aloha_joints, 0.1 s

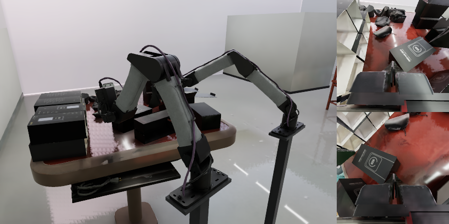R joints 34 140 110 2 -7 17, 529 91 69, 65 60 -46, 51 -80 -32, 0. L joints 12 116 58 44 42 3, 515 306 86, 84 -50 -19, -49 -86 12, 0. Camera -371 769 469, 70 -62 -36, -67 -74 -1
[0.212, 2.030, 1.010, 0.764, 0.732, 0.050, 0.00, 0.600, 2.449, 1.923, 0.040, -0.127, 0.297, 0.00]

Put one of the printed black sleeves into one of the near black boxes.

[0.201, 2.073, 1.007, 0.781, 0.723, 0.050, 0.00, 0.611, 2.468, 1.963, 0.011, -0.116, 0.300, 0.00]
